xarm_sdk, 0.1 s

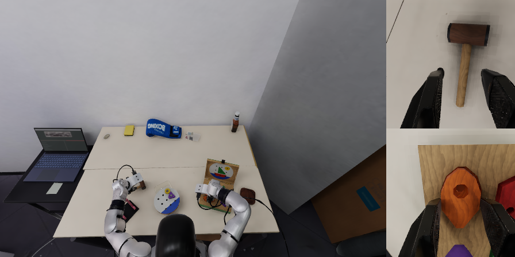R 296 -146 56, 2 10 -99, 96 -27 -1, 37. L 377 296 74, 43 -12 -90, -79 -54 -30, 36. Camera -62 -44 1023, 69 -2 -73, -3 -100 0
right.set_servo_cartesian([296.5, -145.8, 55.8, -179.3, -5.8, 74.1])
right.set_gripper_position(385)
left.set_servo_cartesian([376.5, 296.0, 73.7, -161.4, -18.7, -61.6])
left.set_gripper_position(373)

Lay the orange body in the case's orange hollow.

right.set_servo_cartesian([296.7, -145.7, 55.8, -179.4, -5.8, 73.8])
right.set_gripper_position(520)
left.set_servo_cartesian([376.7, 295.9, 73.8, -161.4, -18.7, -61.7])
left.set_gripper_position(377)
